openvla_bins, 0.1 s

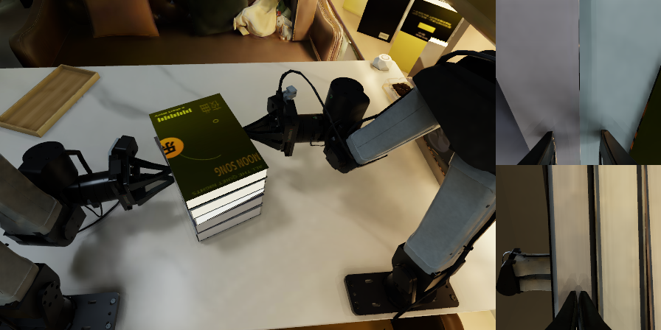R 2 -67 538, -100 5 -6, -1 60 80, 3. L -161 21 531, 96 -18 22, 7 -61 -79, 30. Camera 567, 3 -58 -81

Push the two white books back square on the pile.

128 128 128 128 128 128 6 128 128 128 128 128 128 76
